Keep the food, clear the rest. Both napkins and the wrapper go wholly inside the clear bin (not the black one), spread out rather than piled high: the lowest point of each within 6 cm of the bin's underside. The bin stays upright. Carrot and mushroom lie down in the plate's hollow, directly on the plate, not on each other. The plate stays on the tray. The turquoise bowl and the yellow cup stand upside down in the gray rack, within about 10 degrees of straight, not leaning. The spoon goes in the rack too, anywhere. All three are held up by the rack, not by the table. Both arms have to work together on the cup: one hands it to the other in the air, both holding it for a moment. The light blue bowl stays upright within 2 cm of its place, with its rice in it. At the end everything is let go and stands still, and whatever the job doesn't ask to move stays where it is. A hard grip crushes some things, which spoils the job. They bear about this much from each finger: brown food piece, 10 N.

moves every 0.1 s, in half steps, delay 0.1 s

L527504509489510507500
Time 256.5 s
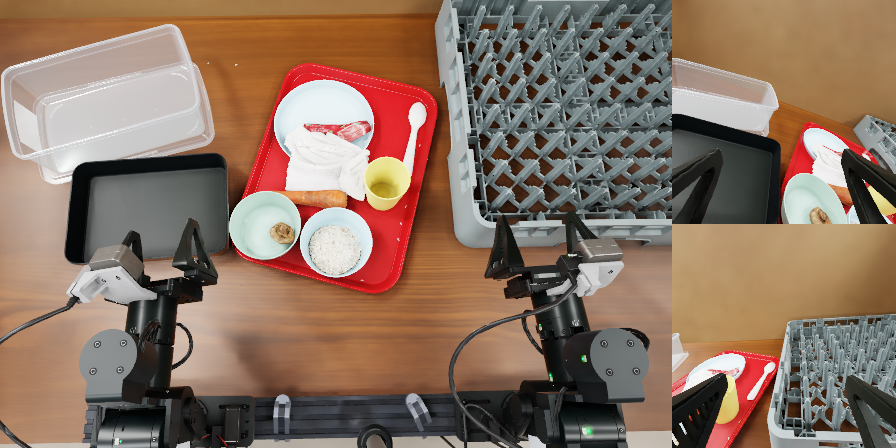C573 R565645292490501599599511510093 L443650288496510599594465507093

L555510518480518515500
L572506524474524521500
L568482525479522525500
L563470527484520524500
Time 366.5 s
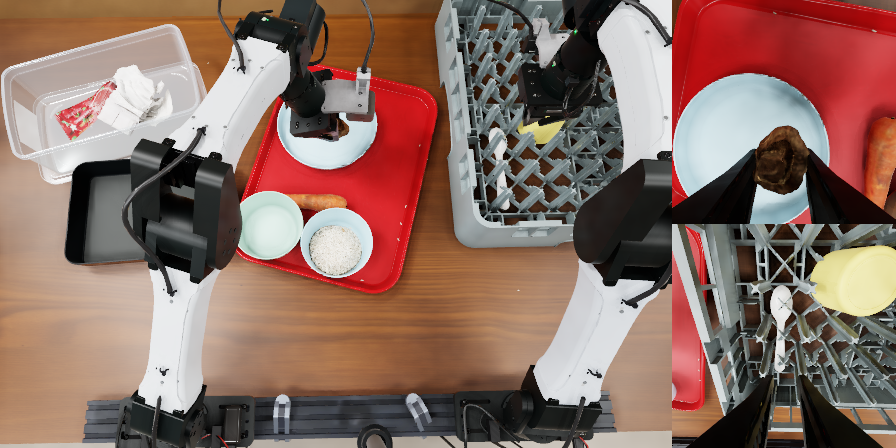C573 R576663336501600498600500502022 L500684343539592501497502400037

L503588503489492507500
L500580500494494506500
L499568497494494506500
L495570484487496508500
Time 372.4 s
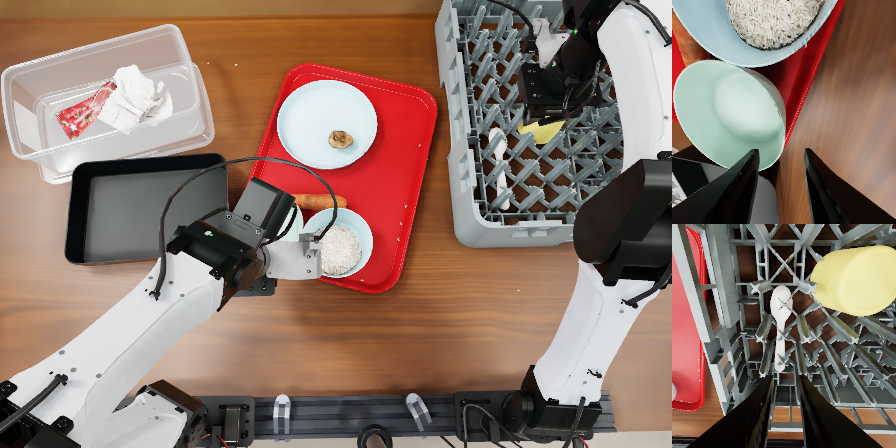C573 R576663336501600498600500502022 L471685286499597524503524403037

L503548505
L503540505
L501536503
L500524500
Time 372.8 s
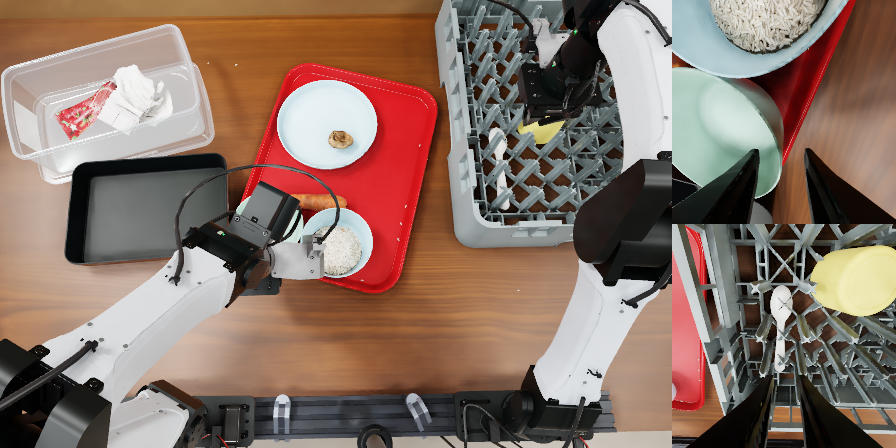C573 R576663336501600498600500502022 L471690287499597524503524403037

L500514500
L499508502
L501504503
L501504503
L501504504
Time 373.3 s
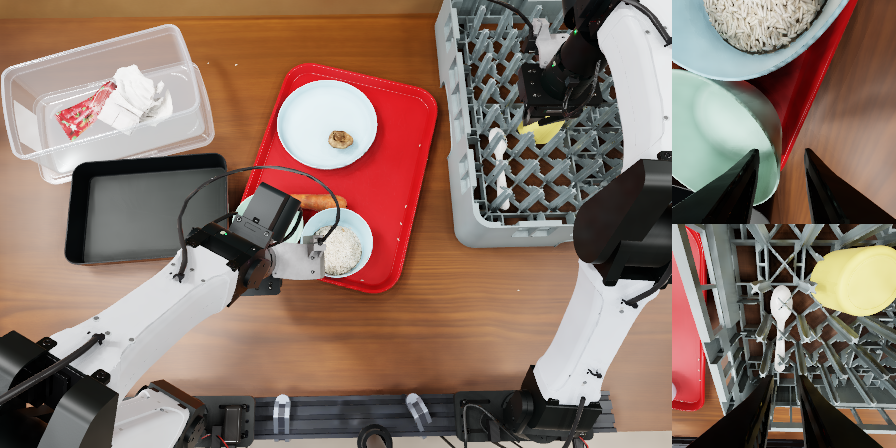C573 R576663336501600498600500502022 L471691287499597523503523403037

L503504505497500501464
L503504505497500501464
L503504505497500501489
L503504503
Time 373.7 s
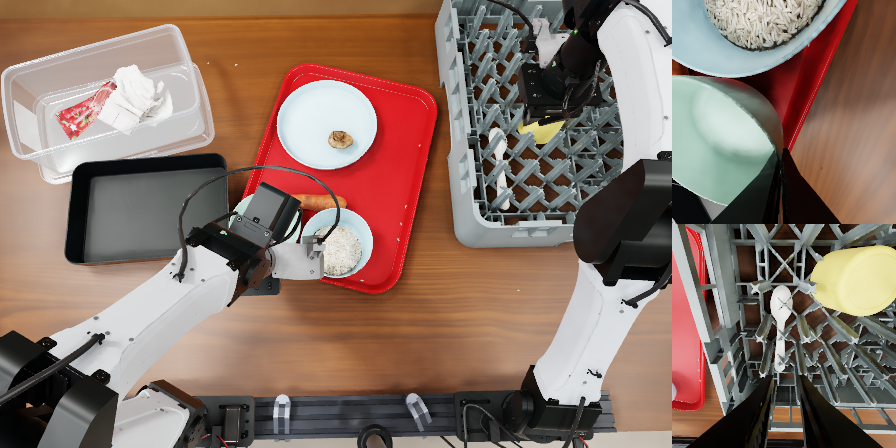C573 R576663336501600498600500502022 L471690287498597523503523403003

L504504506
L503504503
L497464516
L488424530
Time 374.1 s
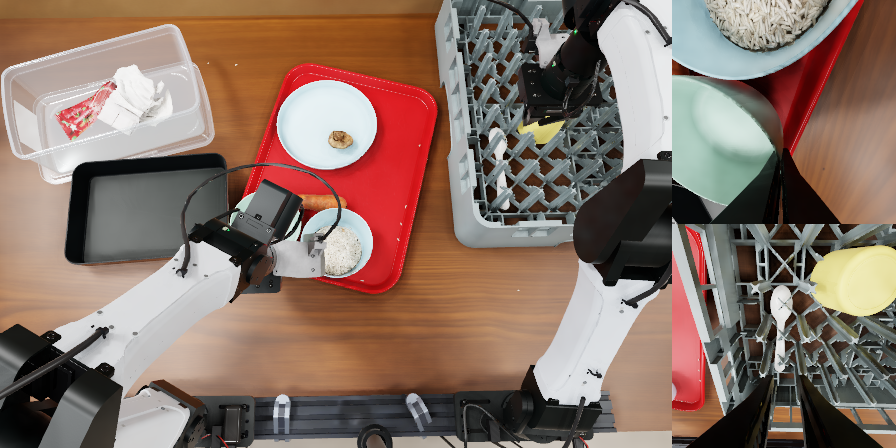C573 R576663336501600498600500502022 L471690287496598521502521402003

L496396537506500496498
L503390535513502494498
L508420522513502492498
L507448517511502491498
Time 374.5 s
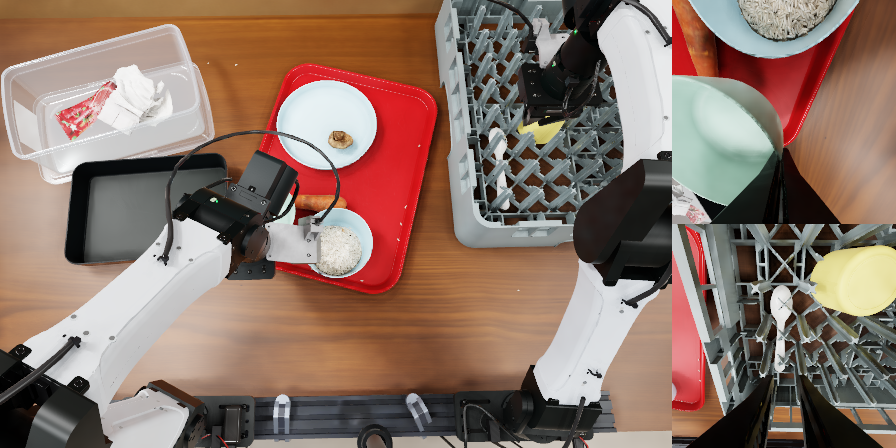C573 R576663336501600498600500502022 L469677290495598519503519402003

L504472512508502494498
L505476510508500494498
L503476509508500494498
L503476509508500494498
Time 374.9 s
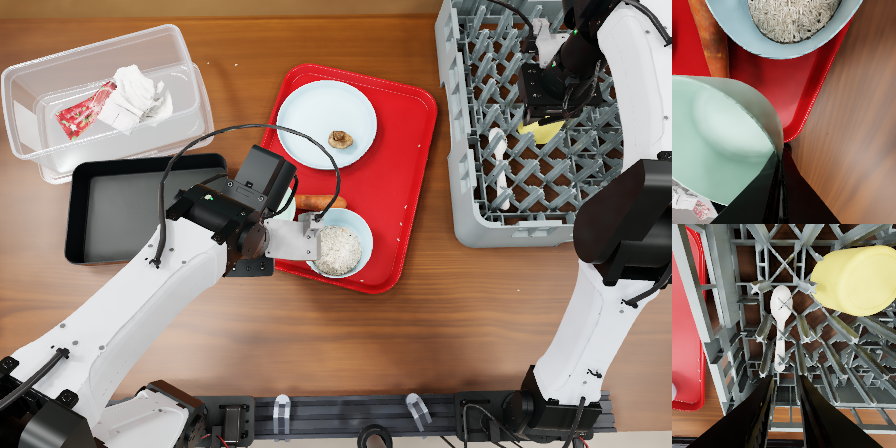C573 R576663336501600498600500502022 L469676290495598519502519402003

L503478509506500494498
L504484508506500496498
L501494503
hold
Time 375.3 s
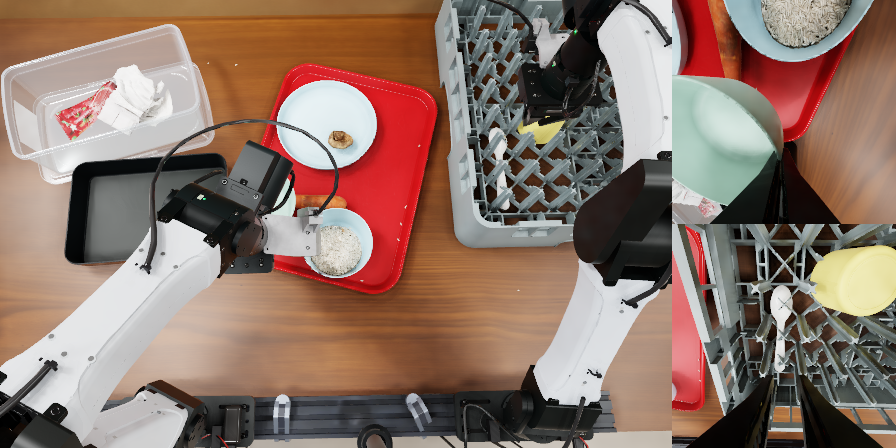C573 R576663336501600498600500502022 L470674291497597522503523403003

hold
hold
hold
R487496502509508509540 L513490506499500483498
R476490503516516520540 L525478515500500468498
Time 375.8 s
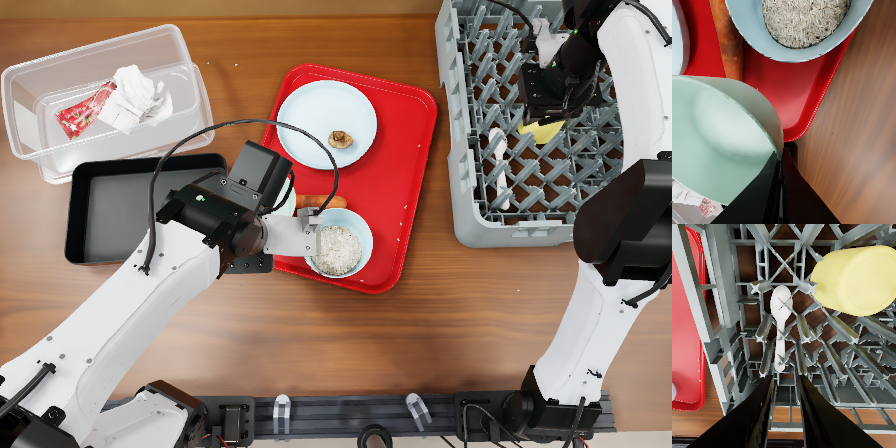C573 R576665336499600499600501501052 L470673291501598522504522403003

R466482499521524530540 L534470520501502458498
R463462498528528537531 L541466522503504454498
R462456500531530540520 L544466519503506454498
R459458497528530541505 L545468517501506454498
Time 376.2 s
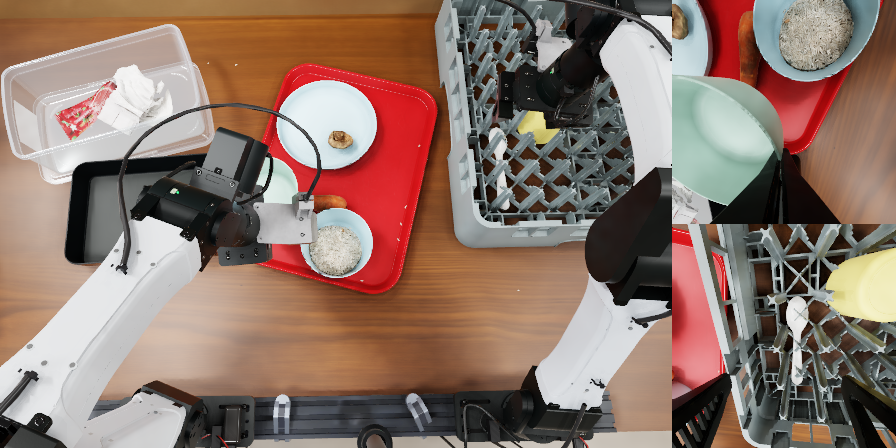C573 R572664337487598512599514491091 L473670294518596523510522403003

R455464496525530544500 L545466517501506454498
R456468494523530546500 L545464517501504454498
R456468494520526549500 L547462518503504454498
R454464493519524551500 L545462517501504454498
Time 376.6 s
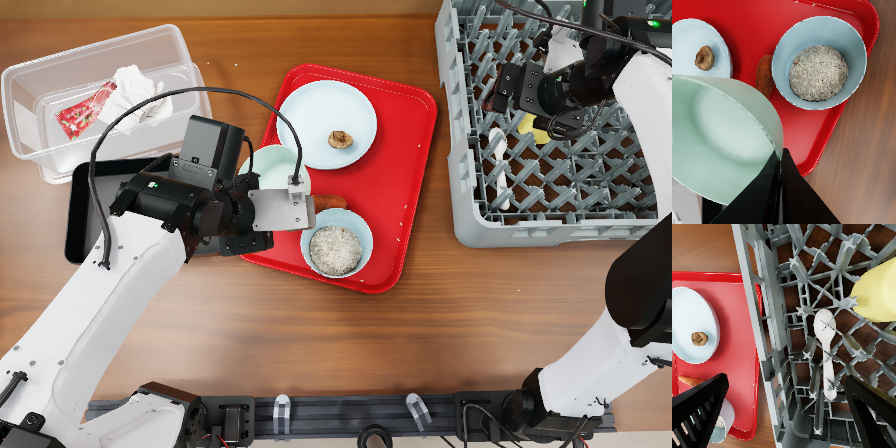C573 R566661338471591529592535482091 L478666297538589524514520403003

R451462494518520553500 L545462517501504454498
R450462492516516554500 L543462516499504453498
R450462492515512556500 L544464515497504453498
R452462492514510558500 L544466515495504452498
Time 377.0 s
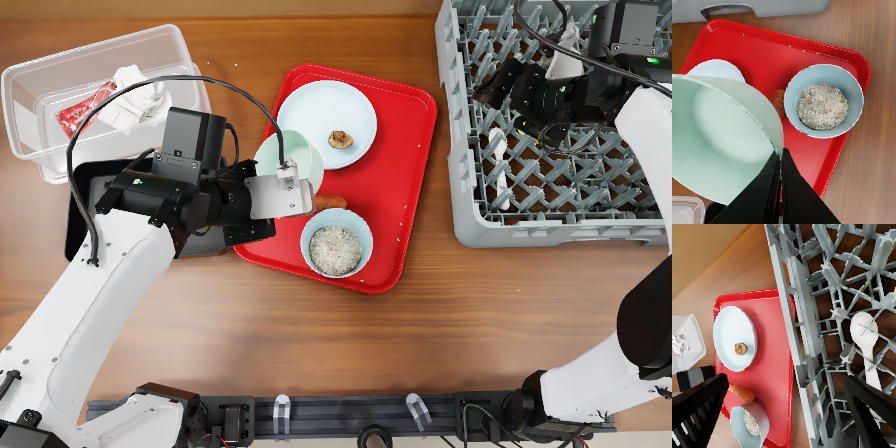C573 R559658339454578543579558480091 L483660301556578526517520404003

R451462490512506559500 L544470515493504451498
R448460487510504558500 L543474510491504453498
R446458486508498559500 L542478508489504452498
R444458484506492559500 L539484503486504453498
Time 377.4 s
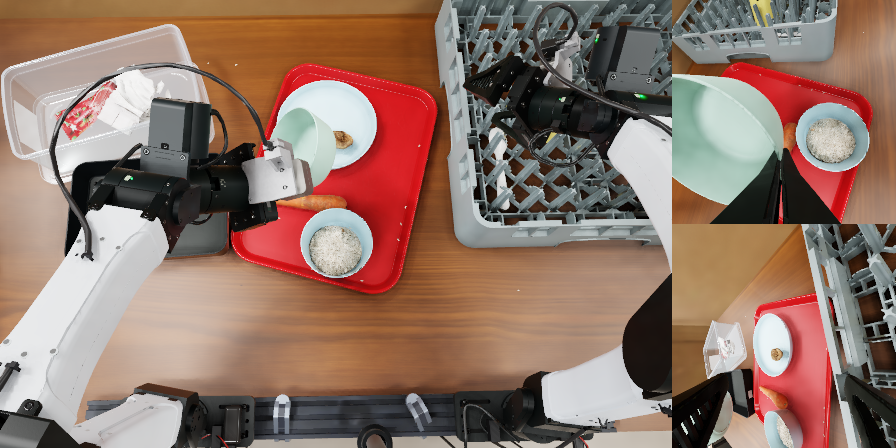C573 R552655341438559552561578484091 L489652306573562530520522405003

R444458484503486560500 L537494498480504451498
R443460481501482559500 L535500495478504453498
R442462478498476556500 L534500492475506454498
R439472475492472554500 L534500492473506455498
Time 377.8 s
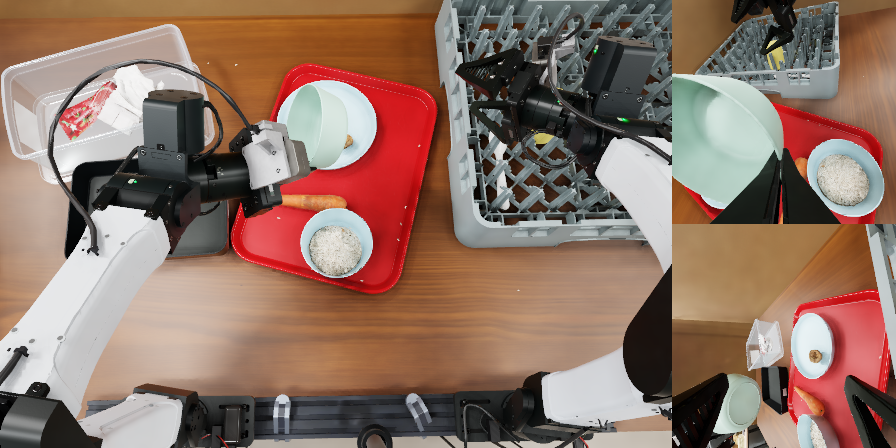C573 R545647342422535552539592496091 L494646310585542531524521405003

R438484477487464551500 L532502492473506455498
R432498475480458548500 L532504494471506454498
R430500477478454541500 L530508491467508455498
R432494475477450537500 L532514492461508458498
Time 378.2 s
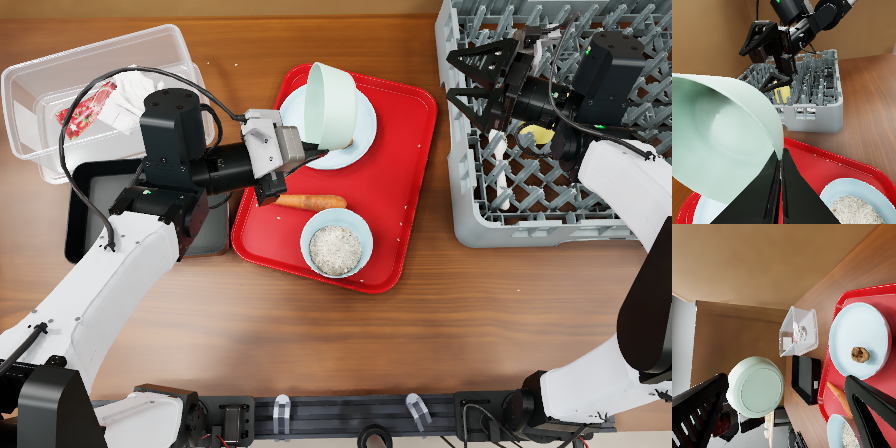C573 R536643342409514539517598504091 L498639313593519531527522406003

R452496480479462525500 L524528485459508471498
R458492486482472517500 L520536485456508479498
R459486490492480512500 L517532487467506485498
R457486496494484511500 L518528491473506487498
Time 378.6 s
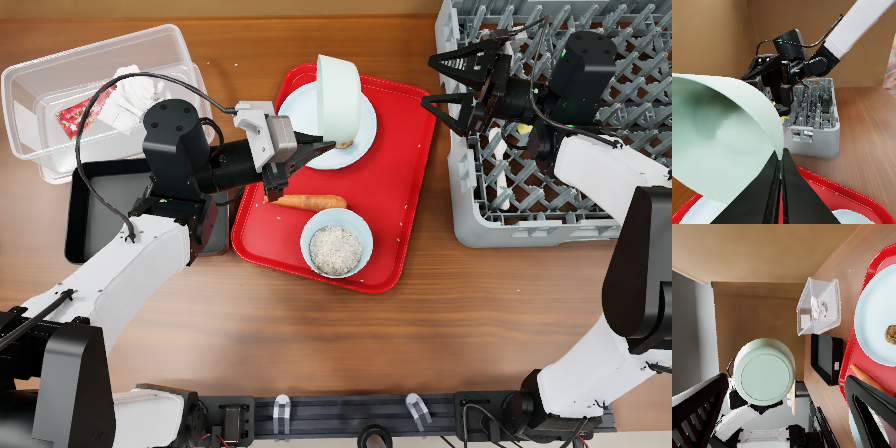C573 R529642339403506524506600501091 L500637314596507529528512405003

R463496498491486508500 L516532491474506489498
R470502501487488506500 L515534492475504492498
R476500503492490504500 L513536492477504494498
R476496503496492505500 L513534492479504495498
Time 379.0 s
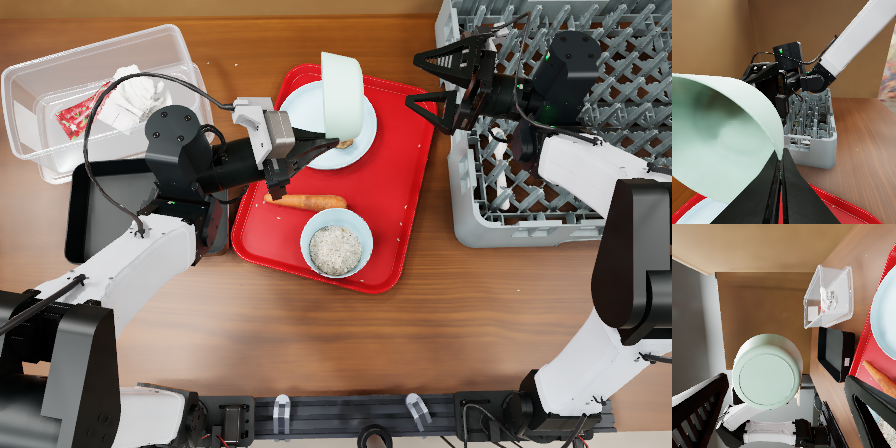C573 R524641338402503519503600497091 L501636314596503528527507404003

R476496503499492504500 L513534494481504494498
R476500503497492503500 L515534494481504494498
R480502504497494503500 L513538494480504496498
R486500504 L511538493480504497498
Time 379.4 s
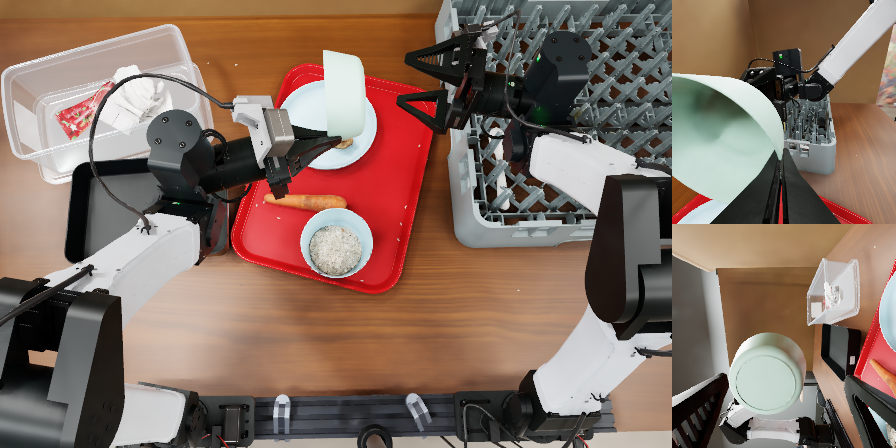C573 R521640338401502516501600498091 L501635314596499527527506404003

R492500506 L509536492481502500498
R494502506 L509536492483502501498
R494502506 L509534492485502501498
R494502506 L508530496489502501498
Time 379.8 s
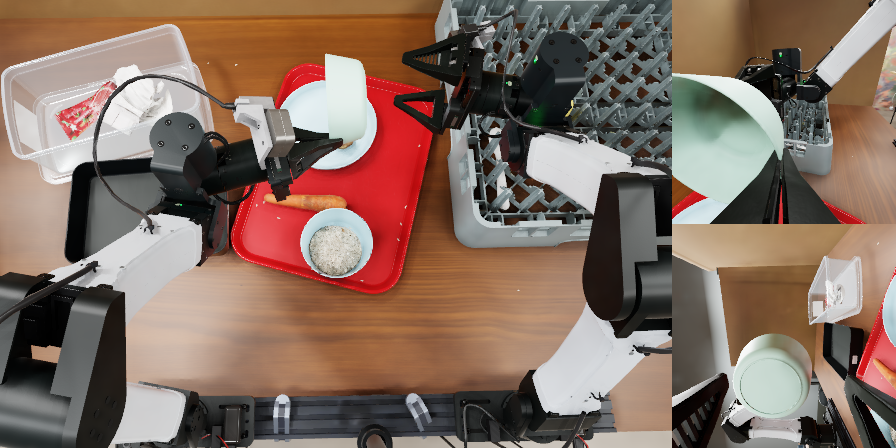C573 R521640338401501516501600497091 L502638313597500526526502403003

R495502503 L503518499494500500498
L503508499
hold
hold
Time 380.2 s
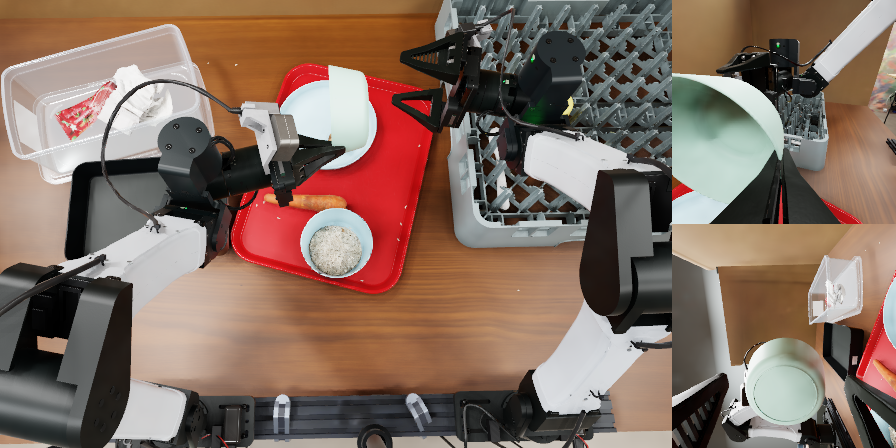C573 R520640339401501515501600497091 L503640313597501525525498403003

hold
hold
hold
hold
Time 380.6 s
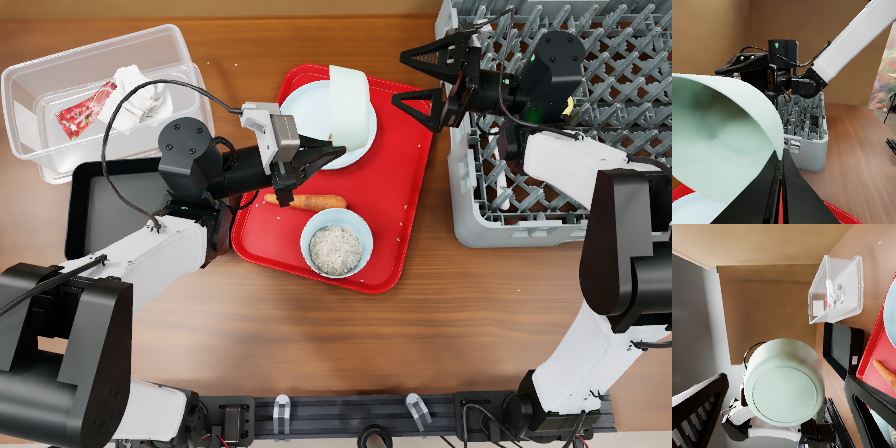C573 R520640339401501515501600497091 L503640313597501525525499403003

R470498503501498498500
R440498503
R442500504
R444502509501502496500
R451506515499506496500
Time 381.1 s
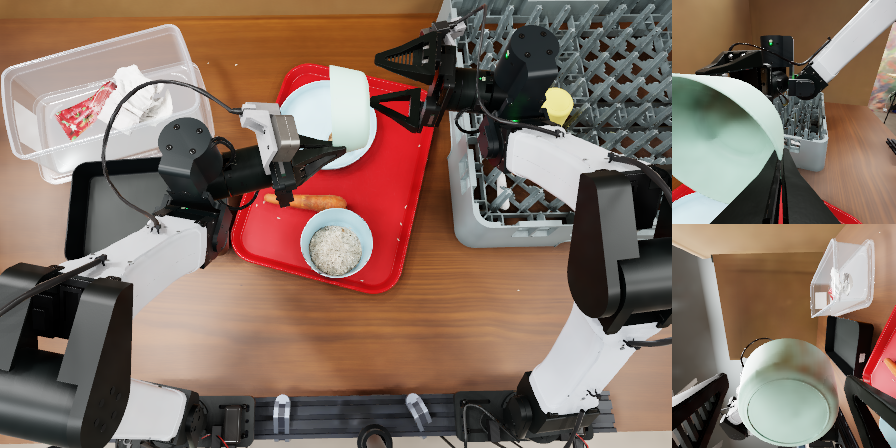C573 R510640337400502509501600495091 L503640313597501525525499403003

R454502518505508497500
R468502515505508497500
R487504513503508499500
R501502515503508499500
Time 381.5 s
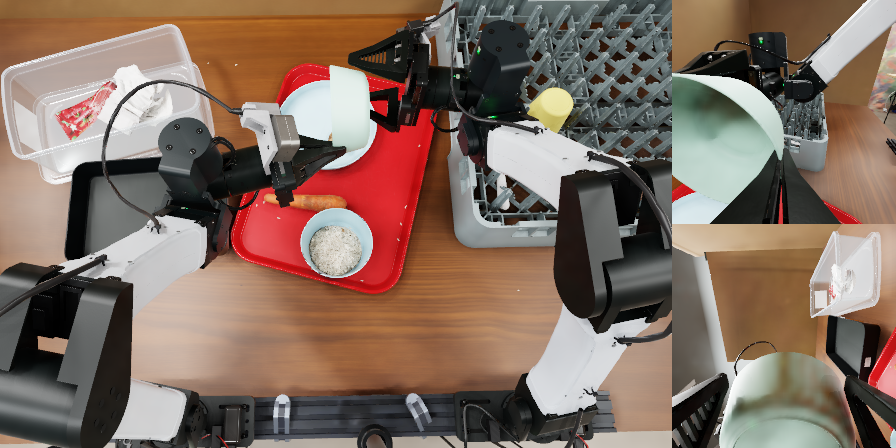C573 R503640337400503509502600496091 L503640313597501525525499403003

R503502503503508499500
R501502490503506499500
R500502481503506499500
R501504473
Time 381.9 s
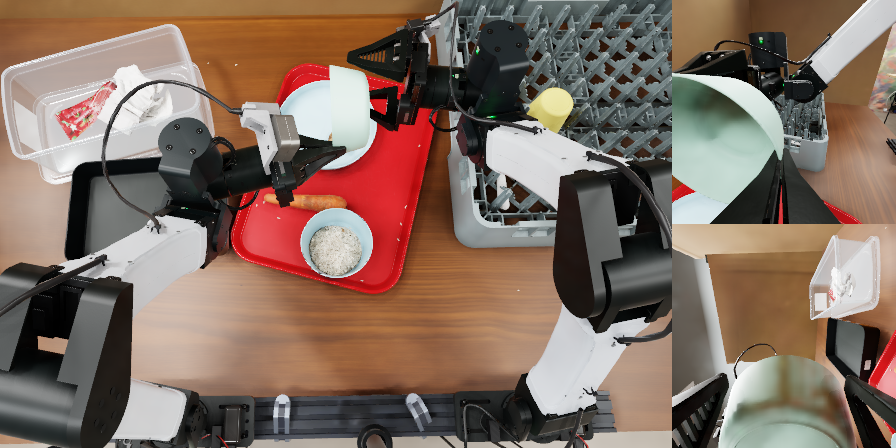C573 R503641337401503510502600496091 L503640313597501525525499403003

R501498471
R504488476 L499496502
R501486473 L499494504
R499486466 L499496504
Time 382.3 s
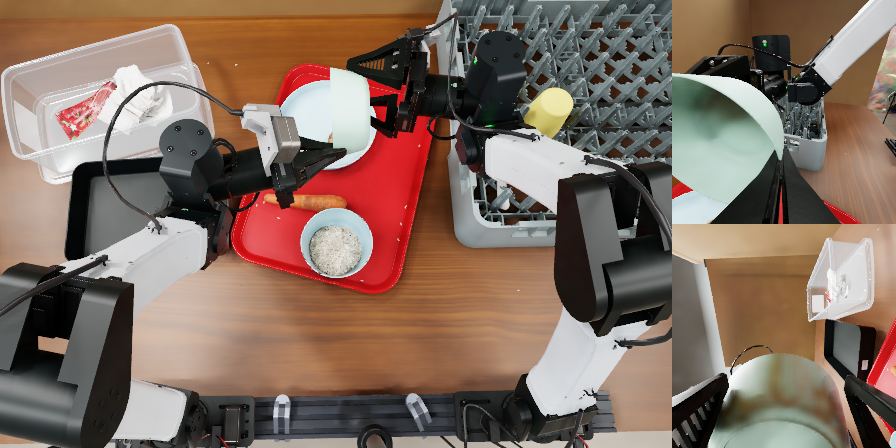C573 R503642337401503513503600495091 L503641312597501525525498403003

R498488461 L499496504
R497488459 L498496506
R494488462 L497496508
R494488462503494499500 L497496508
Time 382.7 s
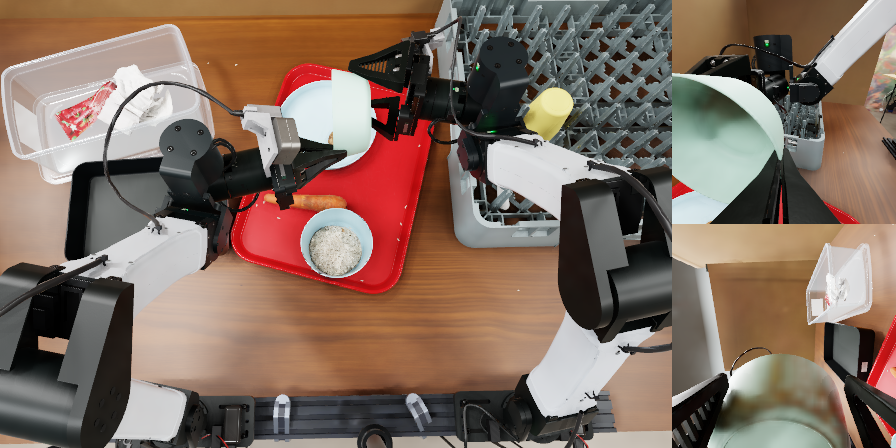C573 R504642336401504516503600495091 L503641312597501524524498403003

R493488464503492499500 L497496508
R493488464504492499500 L497496508
R493488464504492499500 L497496508
R493488464504492499500 L500496506
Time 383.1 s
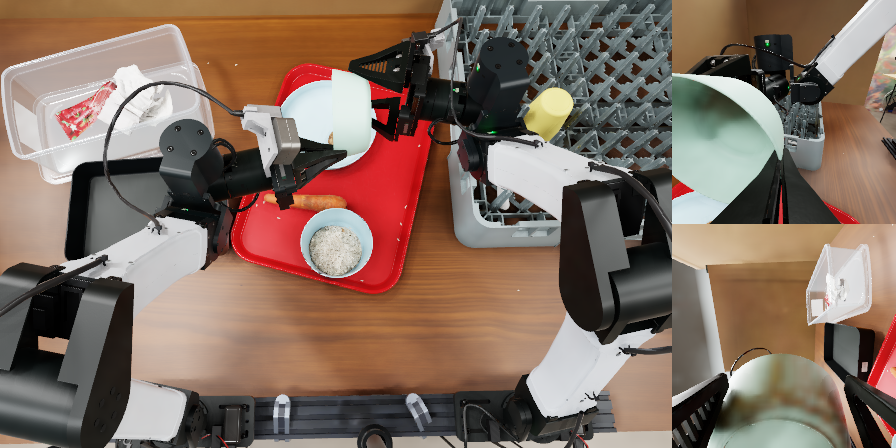C573 R504642336402504517503600495091 L503641312597501524524498403003

R492490466504490499500 L500496506
R492496474502492501500 L498496506
R492498478502490501500 L498498506
R492498478500490500500 L500498506
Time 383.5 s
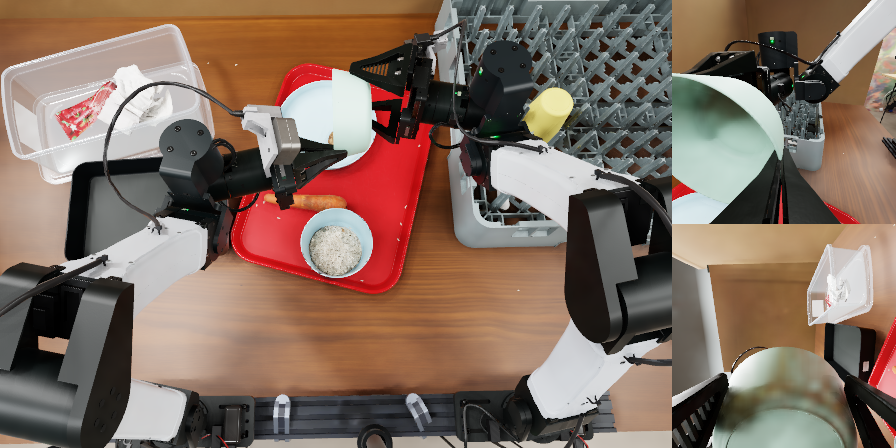C573 R504641334402504518503600496092 L503640312597501523523498403003

R492498480500490500500 L500498506
R492498480502490501500 L500498506
R492498480500490500500 L499498508
R492498480500490500500 L497498508
R492498480500490500500 L497498508
R492498480500490500500 L500498506
R492498480500490500500 L500498506
R491498482500490500500 L499498508
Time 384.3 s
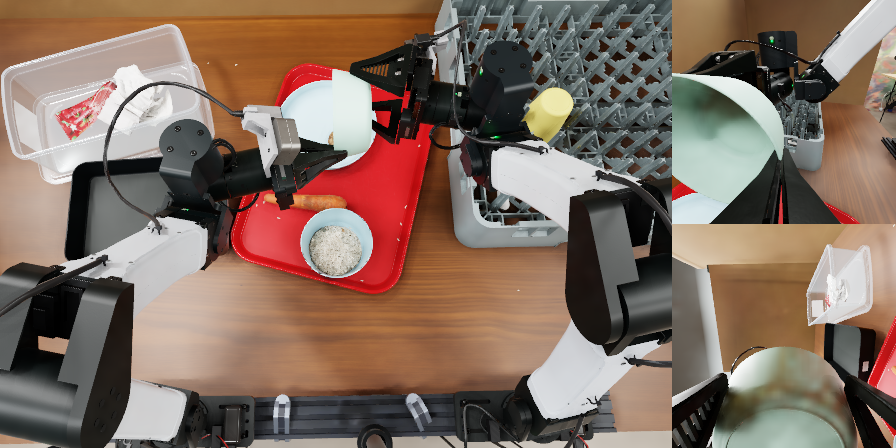C573 R504641334402504518503600497092 L503640311597501523523498403003

R492498480500490500500 L497498508
R491498482499490502460 L497498508
R491498482499490502460 L499498508
R491500482499490502460 L499498508
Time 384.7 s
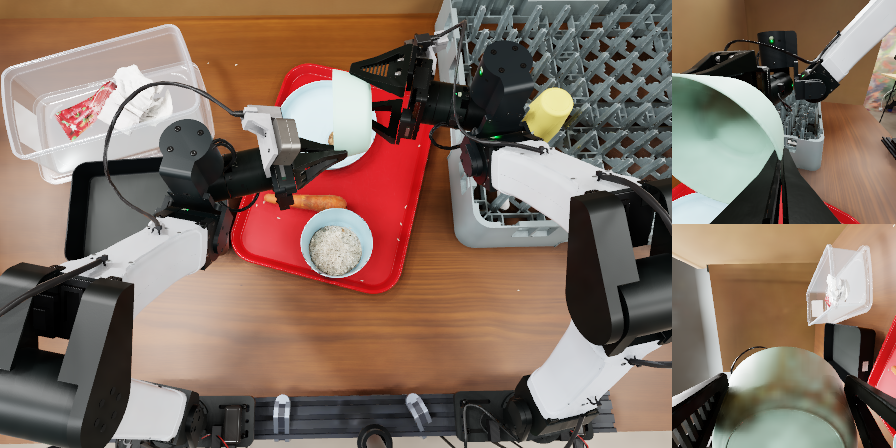C573 R504641334402504518503600497091 L503640311597501523523499403003

R491500482499490502460 L499498508
R491500482497490501460 L499498508
R493500489497490501490 L499498508
R493500496497490501490 L497498508
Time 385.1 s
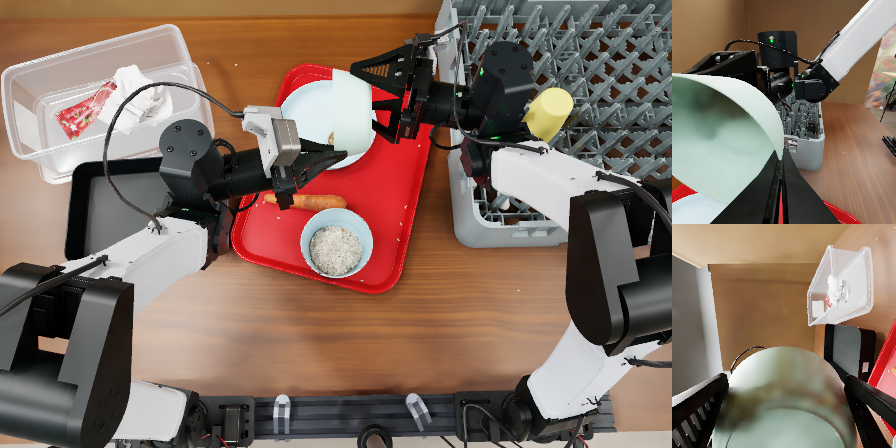C573 R504640334402504518503600498091 L503640311597501523523500403003

R494500498497490501490 L497498508
R494500504497490501490 L499498508
R494500511497490501490 L499498508
R495500515497490501490 L499498508
R496504513497490501490 L498500506
R497506509496490501490 L499502504
R497506508496492501490
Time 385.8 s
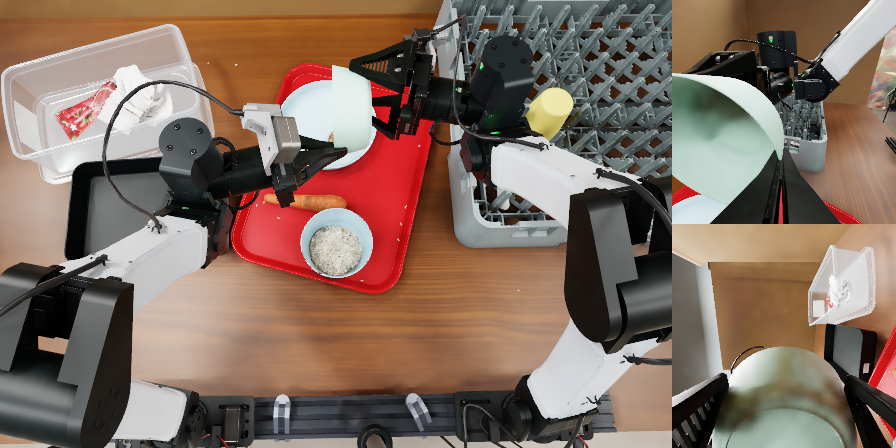C573 R504640335402504517503600498091 L503640312597501524524500403003

R497506508497492501490
R497506508497492501490
R497506508497492501490
R499506504496494501490
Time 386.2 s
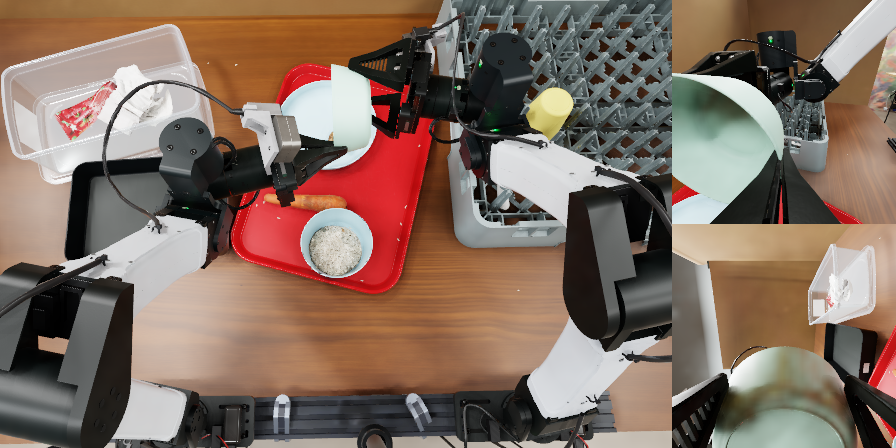C573 R503640336401504515503600499091 L503640313597501526526500403003

R501506503 L501502496
R502506501 L502502494
R502504501 L502502494
R502504501 L499502496
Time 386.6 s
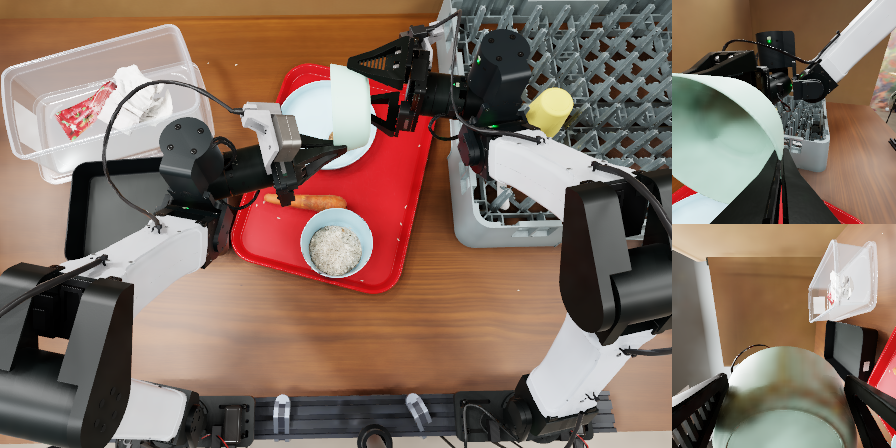C573 R503640336401503513503600498091 L503640313597501526526500403003

R502504501 L499500496
L501500496
L501500496
L501500496
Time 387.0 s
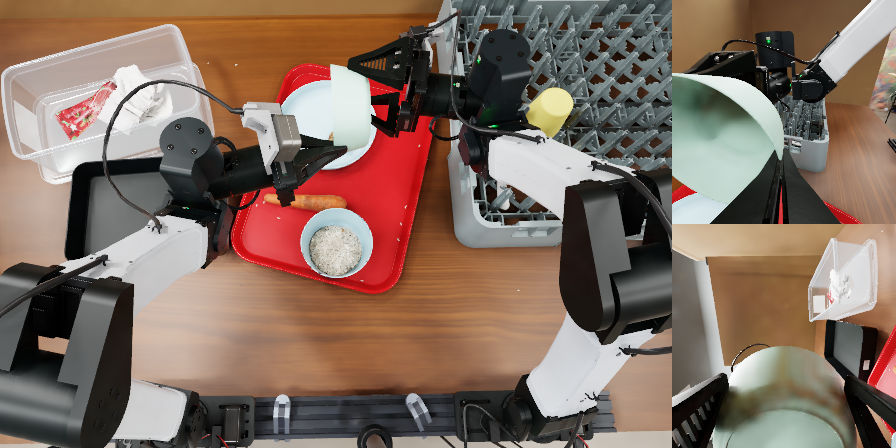C573 R503640336401503513503600497091 L503640313597501526526499403003

hold
L501500496500502500540
L501500496500502500540
R503502511500508500490 L501500496500502500533
R511502529500518500490 L500500494502504501511
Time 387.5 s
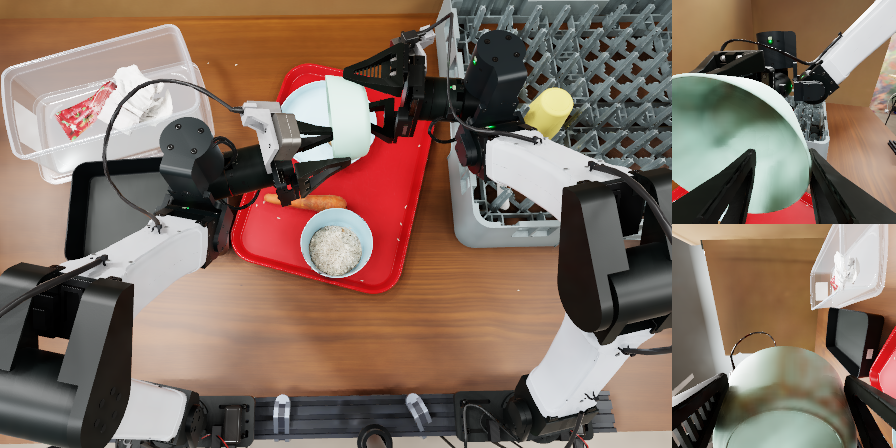C573 R502640331400503504503600497091 L503640313596501526526498404048

R512504534501520498490 L500502494502504501505
R511504531501520498490 L500500494
R509502528501518498490 L499500496
R509502524500514500490 L501502496
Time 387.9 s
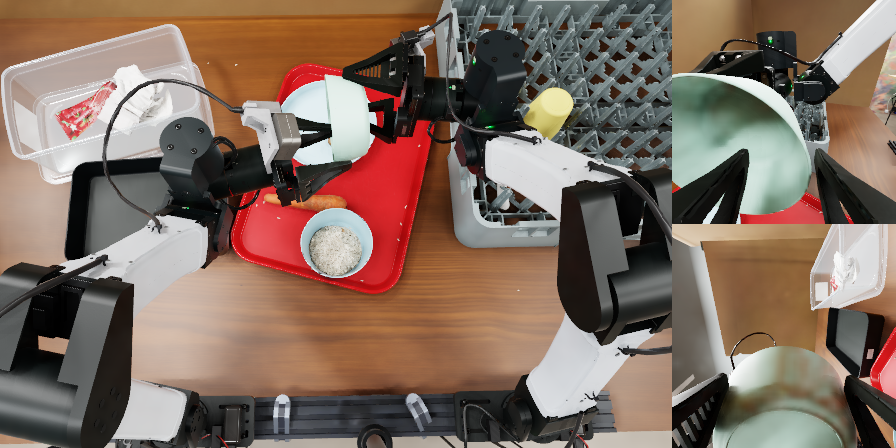C573 R502640333400503507503600497091 L503640313596501526526498404052

R507502517502510501490 L501500496
R507502511500506500490 L499500496
R503502505
hold
